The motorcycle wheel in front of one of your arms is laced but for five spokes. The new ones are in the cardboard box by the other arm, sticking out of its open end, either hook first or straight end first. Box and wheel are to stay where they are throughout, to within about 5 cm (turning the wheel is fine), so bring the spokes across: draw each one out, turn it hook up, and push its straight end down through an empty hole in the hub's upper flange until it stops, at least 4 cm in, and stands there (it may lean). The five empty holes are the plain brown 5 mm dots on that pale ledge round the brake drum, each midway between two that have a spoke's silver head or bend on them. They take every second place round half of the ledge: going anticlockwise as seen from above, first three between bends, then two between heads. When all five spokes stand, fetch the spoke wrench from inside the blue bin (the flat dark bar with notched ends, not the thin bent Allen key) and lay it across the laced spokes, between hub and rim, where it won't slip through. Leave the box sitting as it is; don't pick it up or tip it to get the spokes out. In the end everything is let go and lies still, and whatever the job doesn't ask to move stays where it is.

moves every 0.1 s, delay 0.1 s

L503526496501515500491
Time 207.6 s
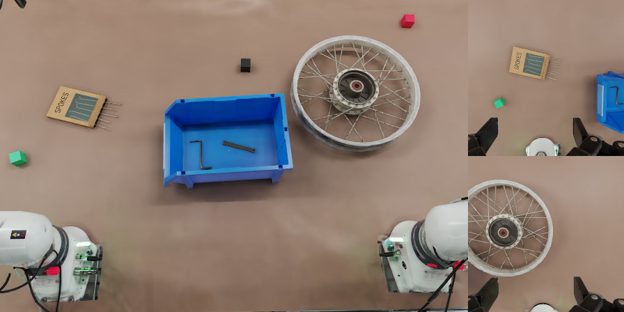C571 R642649401503599489600497496086e635601293 L375647386502600491600498500086e371599274

L505553492502530499491
L508576487503542499482
L510588478504547499490
L511589472505549499481
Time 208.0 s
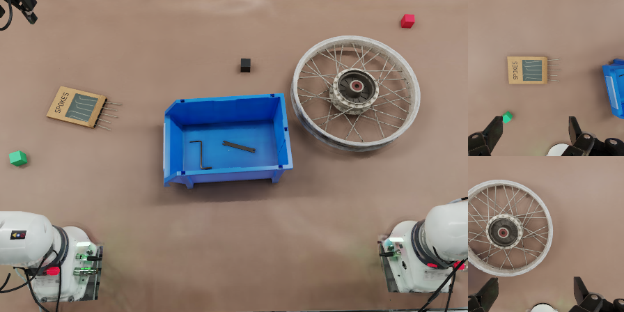C571 R642649401503599489600497496086e635601293 L377665387500600491594497465068e371599272

L510586469505549499490
L508583469506549498481
L508581470506550498490
L508581472506550498481
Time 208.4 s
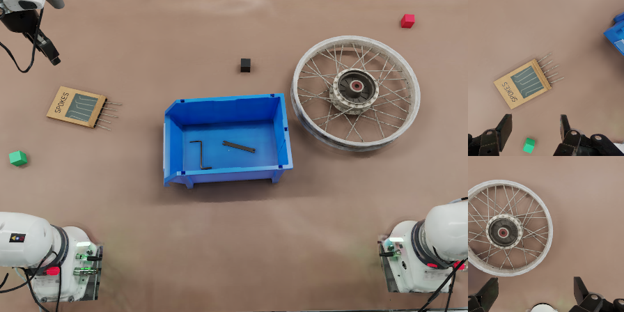C571 R642649401503599489600497496086e635601293 L380696381497600496559499420049e370599267

L510581474505550498490
L511580475505550498481
L512580477505549497490
L512579481504546497481
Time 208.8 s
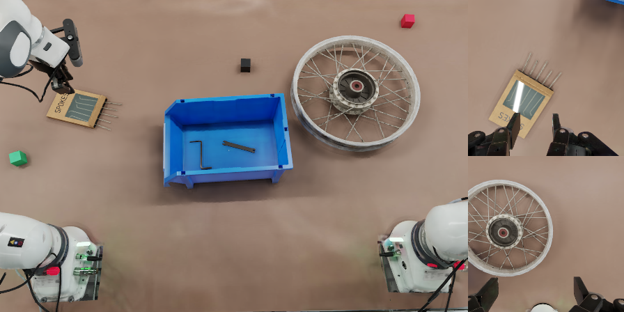C571 R642649401503599489600497496086e635601293 L382718376498600502518502402030e369599268

L511578485503543497490
L510572489503537498487
L509567492502531499500
L507558495502522499500
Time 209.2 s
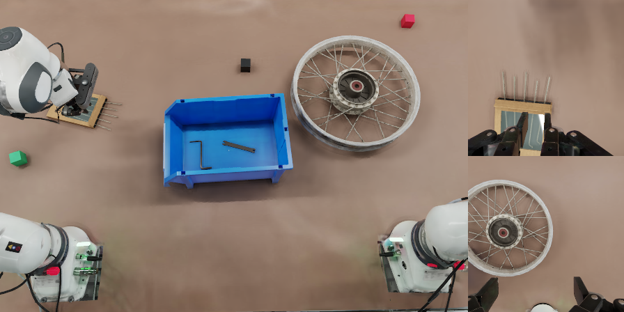C571 R642649401503599489600497496086e635601293 L384741371501600505477505403017e370600278

L506551498501515500500
L504533500501508500500
L503517501501504500500
L503504502
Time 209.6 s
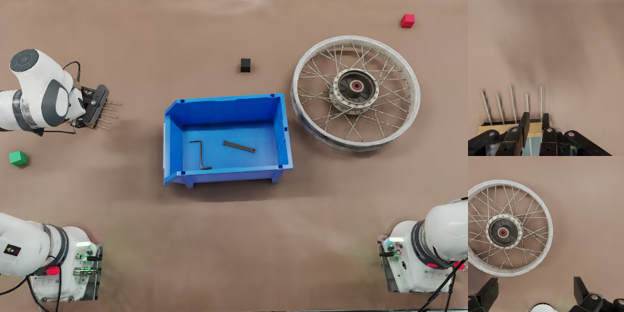C571 R642649401503599489600497496086e635601293 L385754370501600505466505406016e374602289

L503497503
L503495504
L503495503
L503496503
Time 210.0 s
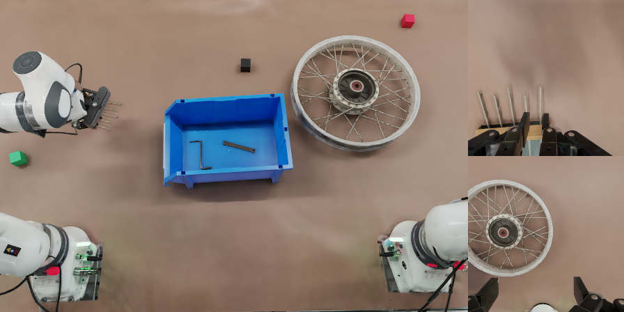C571 R642649401503599489600497496086e635601293 L385754370501600505466505406016e374602290

L503496502
L503496502
L503496502
L503496502
L503496502
L503496502
L502497501
L501497500
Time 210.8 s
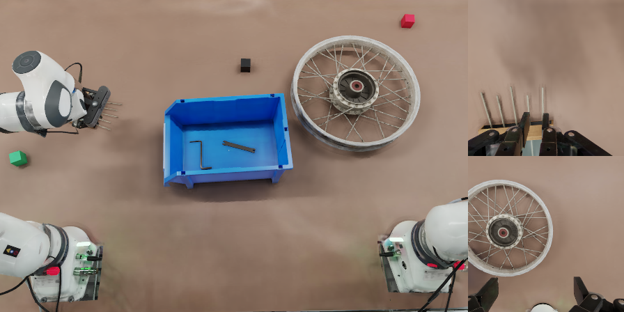C571 R642649401503599489600497496086e635601293 L385754371502600506465506406016e374602290

L500498499
L500498499
L501498499
L501498499
L501498499
L501498499
L500498499
L500498499
L500498499
L500498499
L499503497
L498509495
L498515494
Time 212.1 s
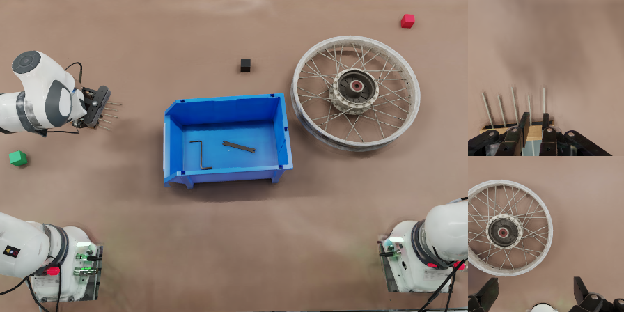C571 R642649401503599489600497496086e635601293 L385754371503600506465507406016e375602291

L497521493
L498525494
L499528496
L500526497
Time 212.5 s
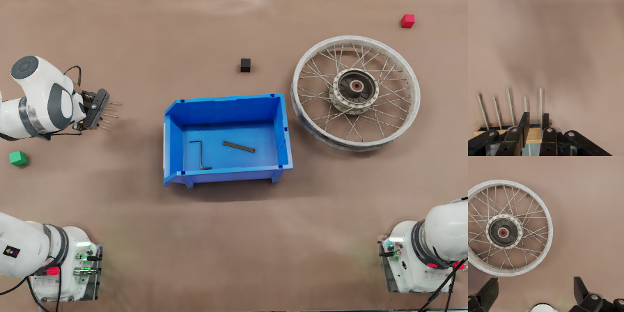C571 R642649401503599489600497496086e635601293 L385758369504600507466508406016e376603293

L500523498
L499517500
L499512501
L499509502
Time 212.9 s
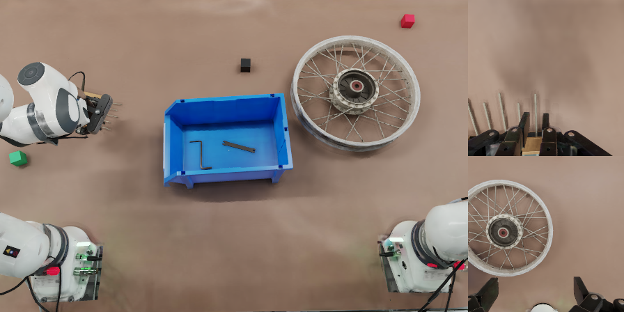C571 R642649401503599489600497496086e635601293 L385762368503600507465507407016e377604296

L499507503
L499507503
L499507503
L499507502
L499508502
L498507502
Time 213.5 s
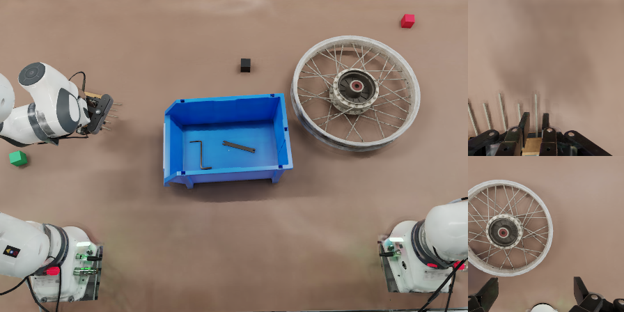C571 R642649401503599489600497496086e635601293 L385762369503600507465507407016e378605297

L498507502
L499506502
L499506502
L499505502
L499505501
L499505501
L499506501
L499506501
L499506501
L498505501
L498505501
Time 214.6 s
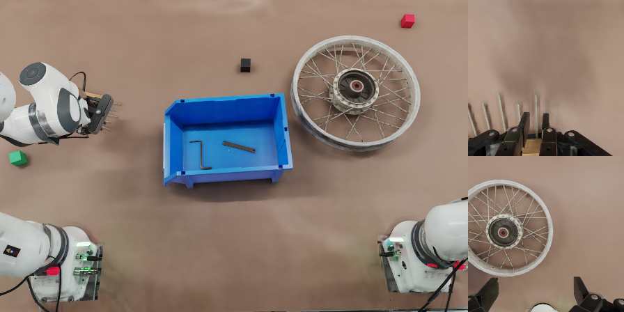C571 R642649401503599489600497496086e635601293 L385762369503600507465507407016e378605297

L498505502
L499504502
L500504502
L500503501
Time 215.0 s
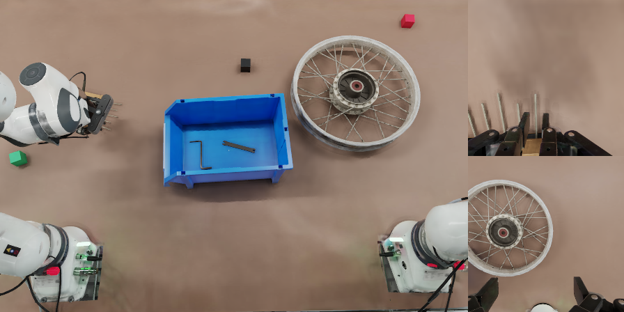C571 R642649401503599489600497496086e635601293 L385763369503600506465507406016e378605298

L499503501
L499503501
L499503501
L499505501
L500507502
L500508502
L500509502
L500508502
L500507501
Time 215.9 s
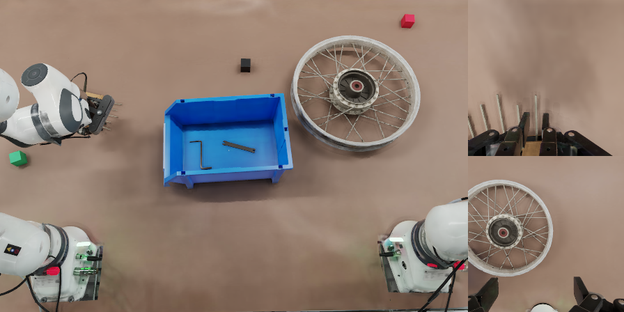C571 R642649401503599489600497496086e635601293 L385764369502600506465507406016e378606300

L499506501
L499506501
L499506501
L500506501
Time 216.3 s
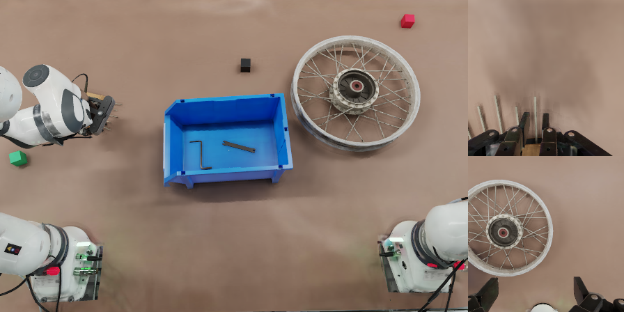C571 R642649401503599489600497496086e635601293 L385766369502600506465507406016e379607301

L500506501
L500506500
L500506500
L500506499
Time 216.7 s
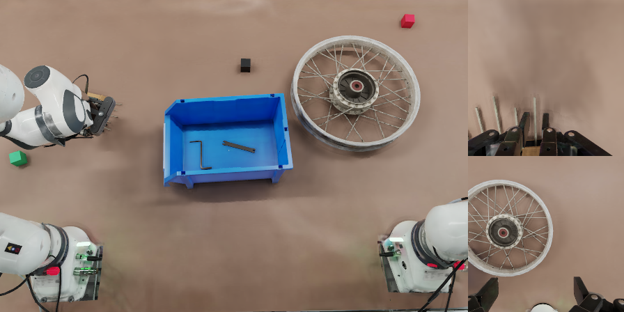C571 R642649401503599489600497496086e635601293 L385767369502600506465507406016e379607302

L499506499
L500500500
hold
hold
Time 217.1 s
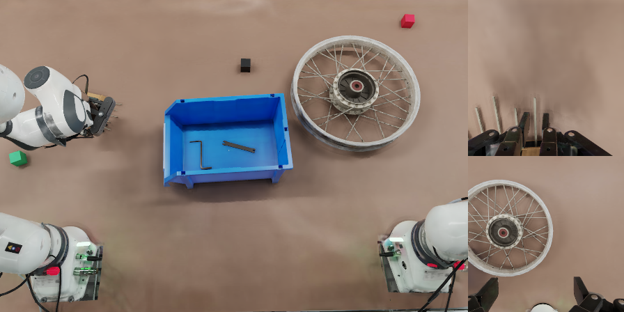C571 R642649401503599489600497496086e635601293 L385767369503600507465507407016e379607302

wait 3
L500500500500500500484
L500500499500500500484
L500500499500499500484
hold
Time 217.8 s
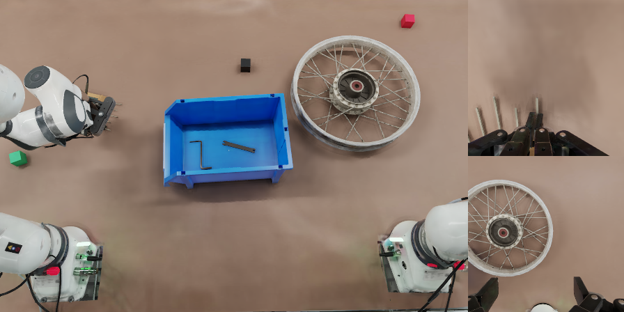C571 R642649401503599489600497496086e635601293 L385767369503600507465507407002e379607302

hold
hold
hold
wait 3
L501499499
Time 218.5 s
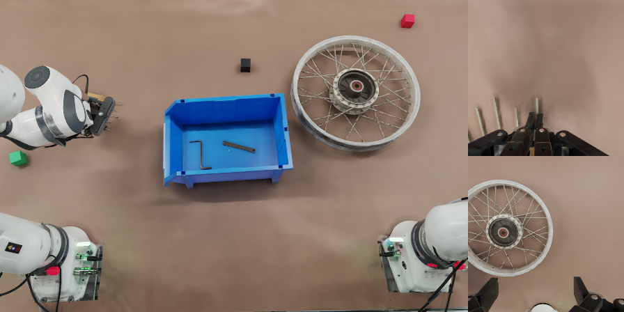C571 R642649401503599489600497496086e635601293 L385767369503600507466507406002e379607302

L502498499500500499499
L504498498
L507498497
L509498496499500498499
L510498495
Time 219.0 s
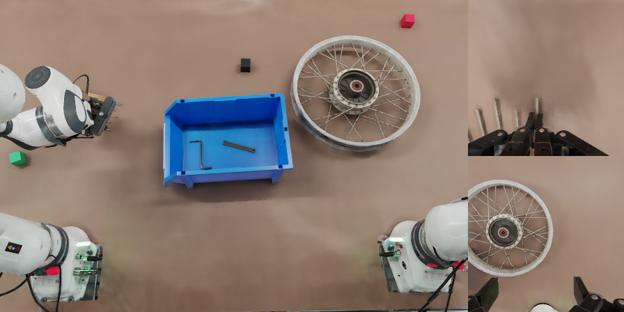C571 R642649401503599489600497496086e635601293 L386767369503600507465507406002e379607302

L509498495
L507498496
L505498496
L504498496
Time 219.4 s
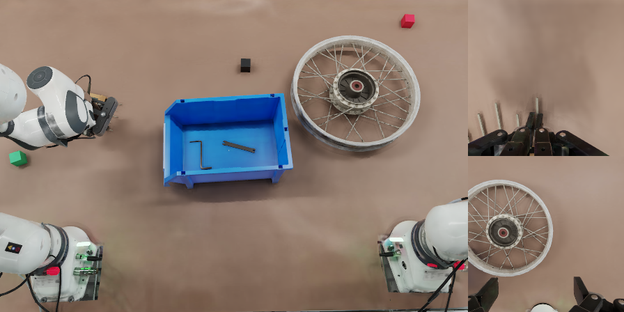C571 R642649401503599489600497496086e635601293 L387767369503600506465507407002e379607302

L504498496
L504498496
L503498496
L502498497
L501497497
L501497497
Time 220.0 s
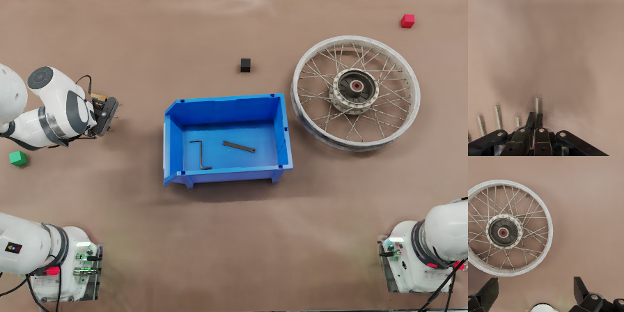C571 R642649401503599489600497496086e635601293 L388767369504600506466507406002e379607302

L501497497
L501497497
L501497497
L500497498
L500498498
L499498499
L499498499
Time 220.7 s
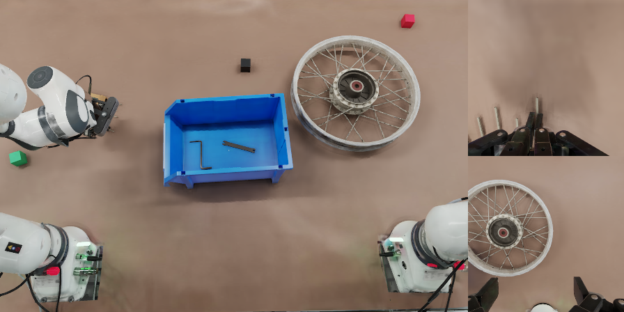C571 R642649401503599489600497496086e635601293 L388766368504600506466507406002e379607302

L498498500
L498498500
L498498500
L498498500
L498498500
L498498500
L499499500
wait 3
L501499499
L504498498
L510498496
L515499495
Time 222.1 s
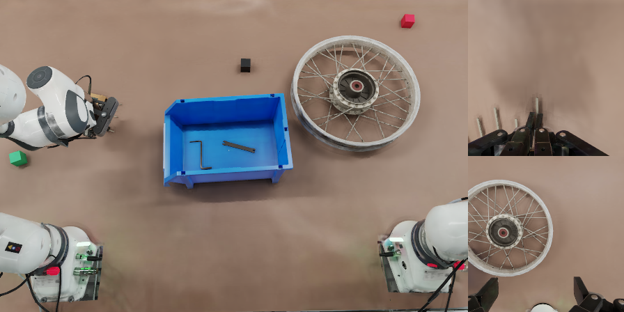C571 R642649401503599489600497496086e635601293 L389766368505600505466507406002e379607301

L521499493500500499499
L525499491
L527499490
L528499490
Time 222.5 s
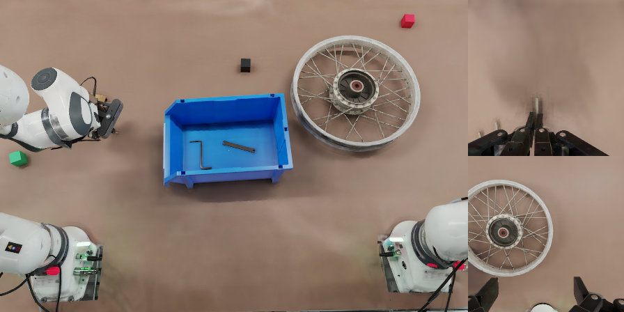C571 R642649401503599489600497496086e635601293 L395766365506600505464506407002e380606300

L530499491
L531499491
L532499492
L532500493
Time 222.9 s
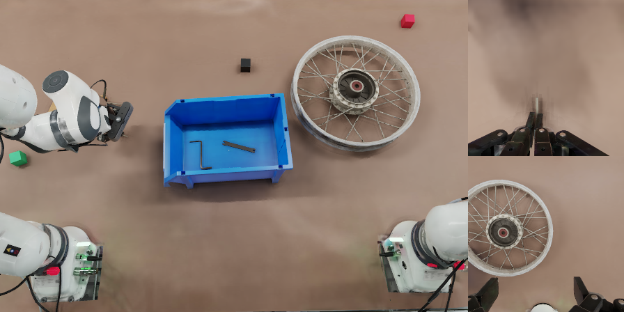C571 R642649401503599489600497496086e635601293 L405765362507600504465506406002e383606299

R481505499498503501495 L531500493
R461510498496506502495 L531500494
R443515497495509503491 L531500494502499501499
R433518496493510503495 L531501494
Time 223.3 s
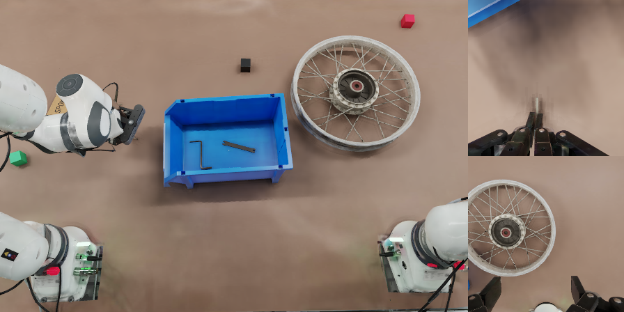C571 R635650401502599488600497493081e634601294 L413765359507600503465506406002e385606297

R432519495493510503491 L523485497501495499499
R434519494493510504495 L515470500500491497499
R435518494493511504490 L508451502496479493499
R437517494493511504495 L503436501493468489499
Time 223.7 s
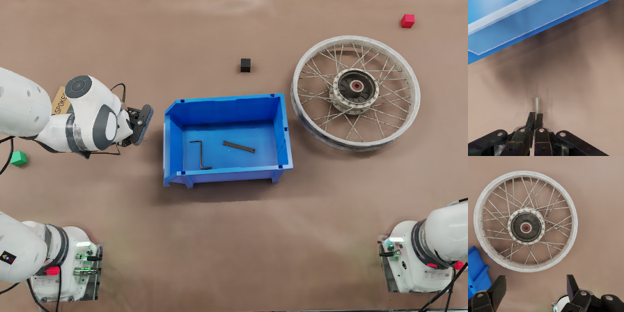C571 R614656400498598482599499484072e631602297 L419760358510599503474505404002e384604292

R437517494492511504490 L502428501490459485499
R436516495492511504500 L503425500488454483499
R435515496493511504490 L506430499485452481499
R435514498493511504495 L509435500484451481499
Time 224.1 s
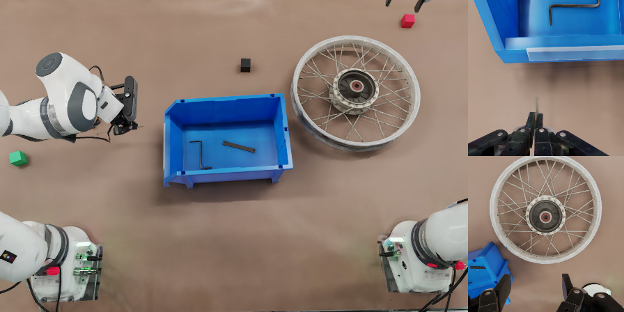C571 R595662397493597475596501474061e628604300 L421739359526596499517494402002e374600276

R434514499494511504491 L515443503481452481499
R434514501494512504495 L519448505479453481499
R433514502494512504491 L526453508477454480499
R433514503494512504495 L530455513475455480499
